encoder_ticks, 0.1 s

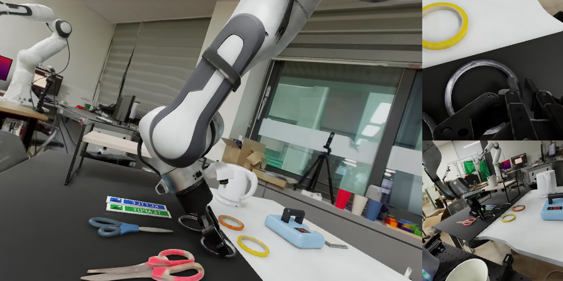R joints 41 40 -16 -116 -19 117 -27, 428 83 34, -29 -65 -70, -92 40 0, 17. Camera 50 397 264, 88 -47 0, -44 -84 30
2512,2503,1870,730,1828,3382,1746,17

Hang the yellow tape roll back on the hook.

2513,2515,1869,739,1832,3385,1751,34
